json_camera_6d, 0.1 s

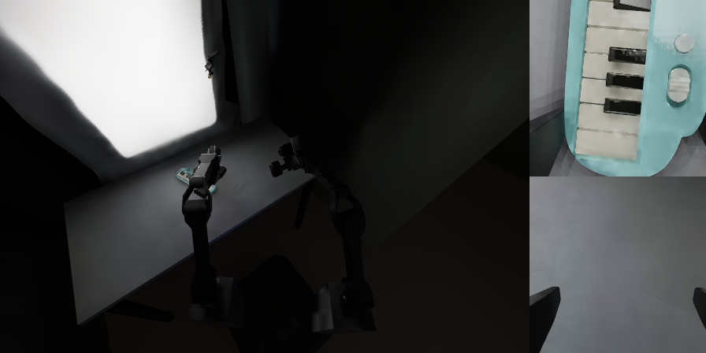R 74 -56 976, -45 2 89, 82 -37 43, 86. L -274 53 1038, -30 48 83, 43 -70 56, 79. Camera 863, -1 -62 -78
{"right": {"position": [0.074, -0.056, 0.976], "rotation": [-0.340, -0.928, -0.152, 0.823, -0.372, 0.428], "gripper": 0.086}, "left": {"position": [-0.274, 0.053, 1.038], "rotation": [-0.849, -0.528, -0.005, 0.433, -0.703, 0.564], "gripper": 0.079}}

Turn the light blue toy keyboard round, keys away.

{"right": {"position": [0.077, -0.057, 0.976], "rotation": [-0.340, -0.928, -0.152, 0.825, -0.372, 0.425], "gripper": 0.086}, "left": {"position": [-0.271, 0.045, 1.040], "rotation": [-0.794, -0.606, 0.044, 0.534, -0.661, 0.527], "gripper": 0.038}}
